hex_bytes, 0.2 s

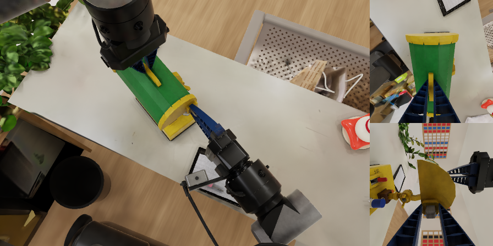R 21 558 193, -61 1 79, -2 -100 0, 27. L -78 506 269, 3 100 1, 79 -3 62, 8. Camera 758, 0 96 29, 100 0 0

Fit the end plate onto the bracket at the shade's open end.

8008008008008008009D57E88008018117EB800CFE
